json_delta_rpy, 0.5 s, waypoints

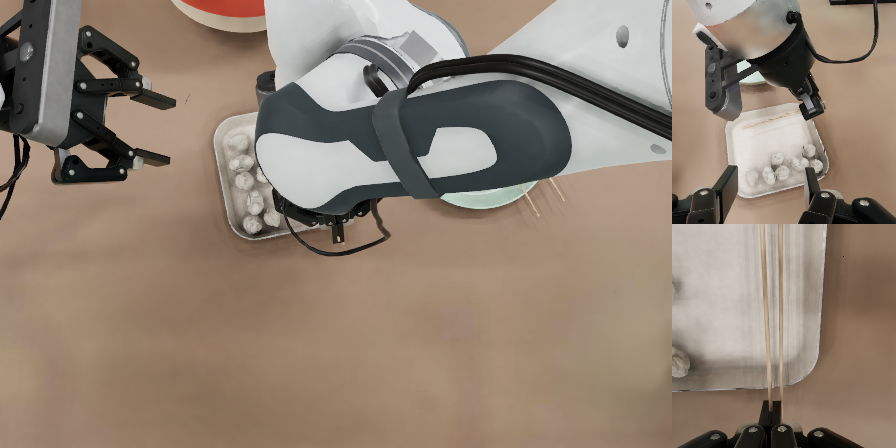R 149 -43 40, -42 -9 -91, 20 -98 1, 2. L 218 133 176, -3 -71 -70, -100 5 0, 52. Camera 1 -1 858, 19 -5 -98, 0 -100 5

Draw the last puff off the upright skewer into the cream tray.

{"right": {"position": {"x": 0.3, "y": 0.5, "z": 0.1}, "rotation": {"roll": 0.1, "pitch": 0.2, "yaw": 0.0}, "grip": 0.15}, "left": {"position": {"x": -0.2, "y": -0.1, "z": 0.0}, "rotation": {"roll": 0.2, "pitch": -0.1, "yaw": -0.1}, "grip": 0.58}}
